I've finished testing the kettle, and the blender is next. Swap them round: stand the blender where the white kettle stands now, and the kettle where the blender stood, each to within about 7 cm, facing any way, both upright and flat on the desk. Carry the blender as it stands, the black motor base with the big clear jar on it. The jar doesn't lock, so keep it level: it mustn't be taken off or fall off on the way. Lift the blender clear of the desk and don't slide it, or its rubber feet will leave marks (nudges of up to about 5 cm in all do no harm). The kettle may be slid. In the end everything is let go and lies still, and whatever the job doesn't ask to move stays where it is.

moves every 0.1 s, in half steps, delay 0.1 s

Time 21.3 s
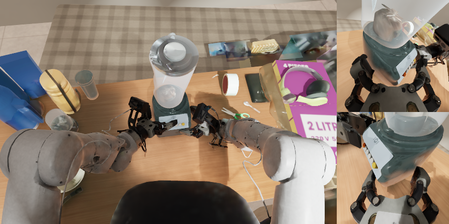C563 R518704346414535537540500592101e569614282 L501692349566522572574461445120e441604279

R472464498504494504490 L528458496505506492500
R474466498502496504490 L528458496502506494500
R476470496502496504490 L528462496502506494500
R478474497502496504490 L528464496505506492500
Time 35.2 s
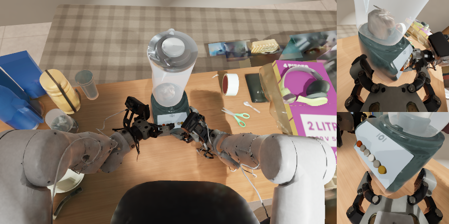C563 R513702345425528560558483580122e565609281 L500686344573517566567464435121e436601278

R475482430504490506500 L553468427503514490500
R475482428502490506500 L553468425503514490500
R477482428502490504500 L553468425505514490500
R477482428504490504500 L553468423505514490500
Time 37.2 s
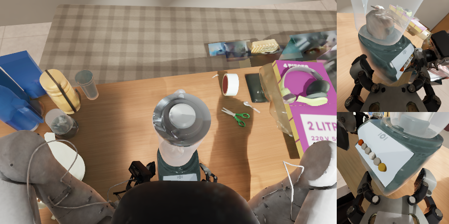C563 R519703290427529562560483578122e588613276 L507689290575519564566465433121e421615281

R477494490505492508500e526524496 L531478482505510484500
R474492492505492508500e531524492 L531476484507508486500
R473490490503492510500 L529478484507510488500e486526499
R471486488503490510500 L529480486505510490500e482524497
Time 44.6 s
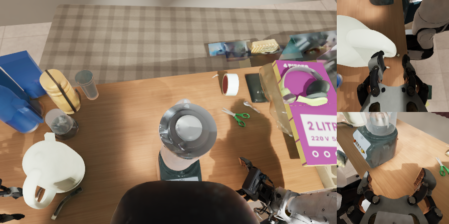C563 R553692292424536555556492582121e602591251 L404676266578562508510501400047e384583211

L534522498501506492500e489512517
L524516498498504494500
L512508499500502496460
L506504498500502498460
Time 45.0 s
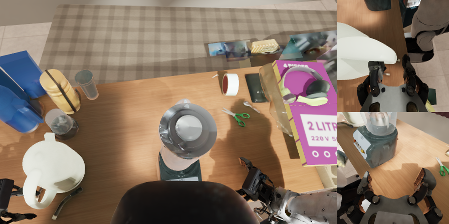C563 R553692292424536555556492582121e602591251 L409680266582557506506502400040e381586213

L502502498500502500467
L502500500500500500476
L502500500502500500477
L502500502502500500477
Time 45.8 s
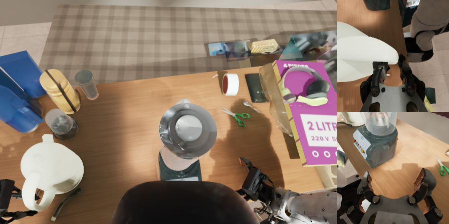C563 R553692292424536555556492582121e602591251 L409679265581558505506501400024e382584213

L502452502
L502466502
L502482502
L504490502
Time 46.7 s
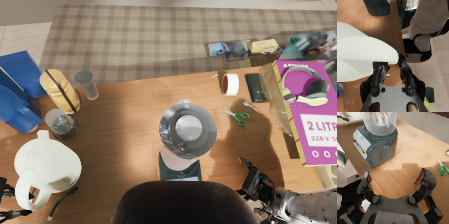C563 R553692292424536555556492582121e602591251 L410671265581558505505501400024e386580211

L500496502
hold
hold
hold
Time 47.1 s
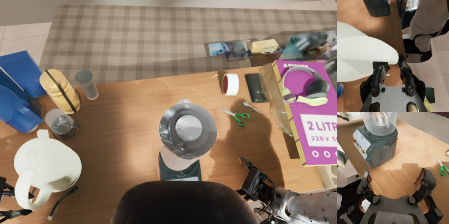C563 R553692292424536555556492582121e602591251 L410671265582558505505502400024e386580211

hold
L510500505
L517500509
L541500519
L556500526498504500490
L580500535498506498490e512490535
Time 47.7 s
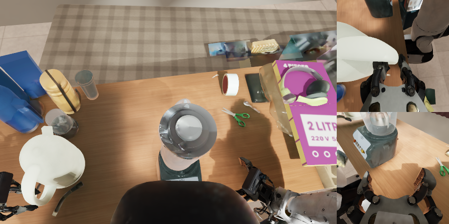C563 R553692292424536555556492582121e602591251 L415670269581558506506502400024e387580212

L593502544500506500490e517486551
L599504551498508500490
L596504556498508500490
L592502564498508500490
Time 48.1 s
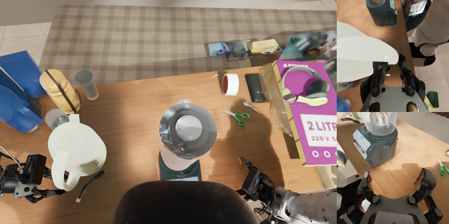C563 R553692292424536555556492582121e602591251 L432670280582557505504502400024e389578221

L588502568498510500490e536494591
L579504577500510502490e545496601
L575508585500508502490
L566508589500508502490
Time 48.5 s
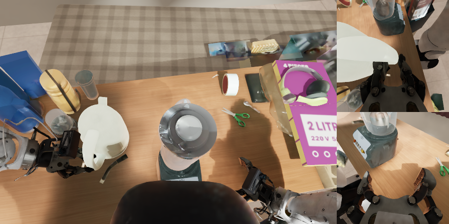C563 R553692292424536555556492582121e602591251 L450670296582557501500502400024e395578238

L562506590500508502490
L560506596500508500490
L558504598500508500490
L562504596500508500490
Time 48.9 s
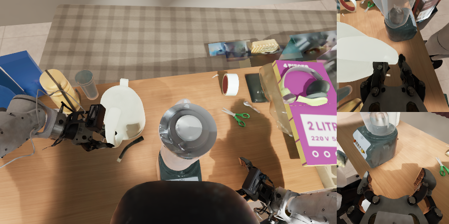C563 R553692292424536555556492582121e602591251 L462670314582557497495501400024e405583255

L566504593500506500490
L577506575500506500490
L584506560502506500490
L592508536502506500490
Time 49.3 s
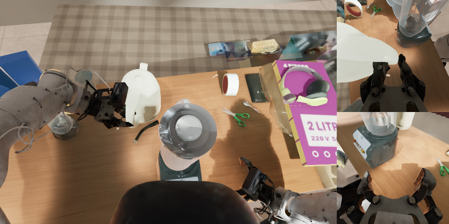C563 R553692292424536555556492582121e602591251 L477671331582557493491501400024e418591269

L593510520500506502490e572516527
L586516508e567516520
L578522507502504502490
L546534505
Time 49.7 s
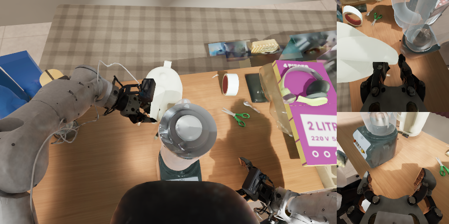C563 R553692292424536555556492582121e602591251 L495673335581557490488501401024e431594275

L526538504
L506534504
L500526504
L498510506500500500523
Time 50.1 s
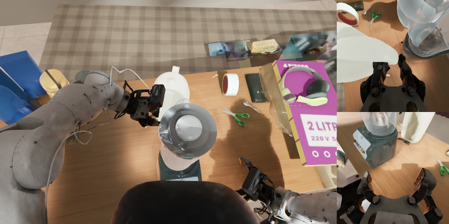C563 R553692292424536555556492582121e602591251 L501680334581557490487501401024e435598277

L496504506500500500523
L494506500500500502519
L490516495
L490516493
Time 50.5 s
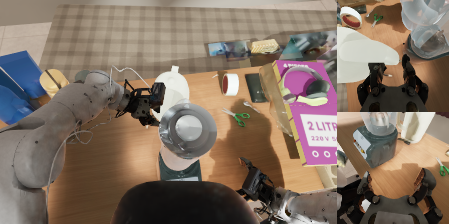C563 R553692292424536555556492582121e602591251 L502679336583556491487503401046e435599277

L490514495
L490512495
L492508497
L496504498
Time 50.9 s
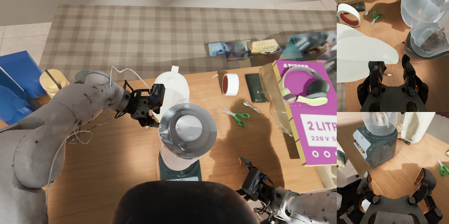C563 R553692292424536555556492582121e602591251 L501680336582557490487502401046e435599278

hold
hold
L492494501
L484490503
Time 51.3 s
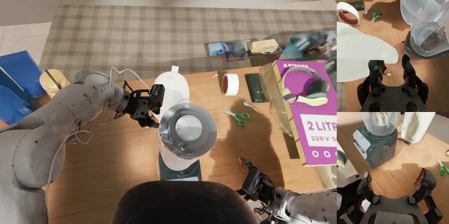C563 R553692292424536555556492582121e602591251 L500681335581557490487502401046e434599277

L463472508
L447460509
L439452514
L441452514
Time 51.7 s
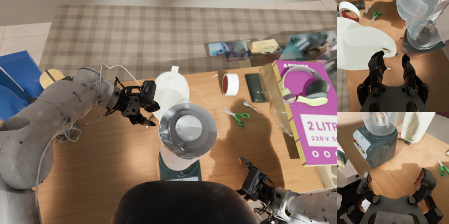C563 R553692292424536555556492582121e602591251 L492676336581557489486501401046e430597276

L457462511
L471478508
L488492503
L496496504e514498501
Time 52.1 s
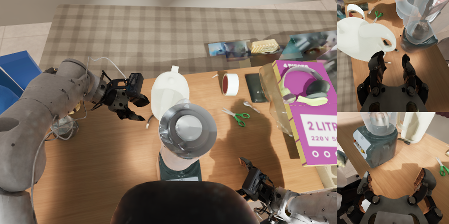C563 R553692292424536555556492582121e602591251 L484670337582557490487501401046e429595274

hold
hold
hold
L502498502
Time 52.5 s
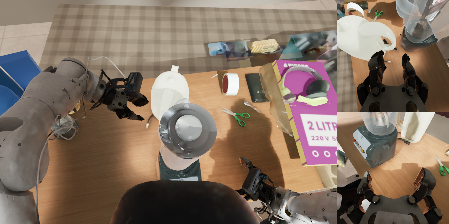C563 R553692292424536555556492582121e602591251 L484670337581557490487501401046e430594275

hold
hold
hold
hold
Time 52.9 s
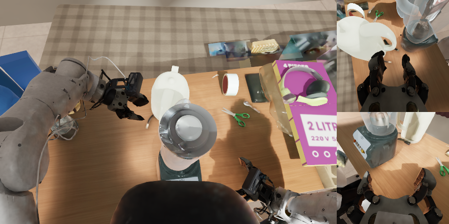C563 R553692292424536555556492582121e602591251 L484670337581557490487502401046e430594275

hold
hold
hold
hold
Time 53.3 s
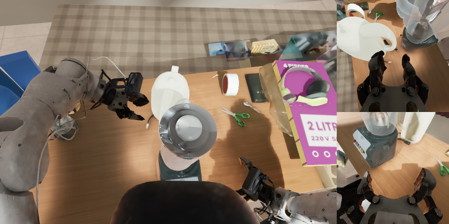C563 R553692292424536555556492582121e602591251 L484669337581557490487502401046e430594275

hold
hold
hold
hold
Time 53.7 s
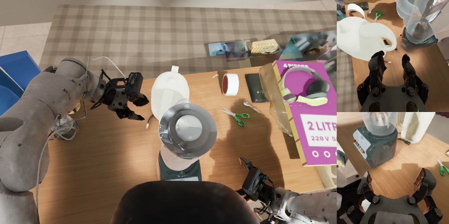C563 R553692292424536555556492582121e602591251 L484669337581557490487502401046e430594275

done
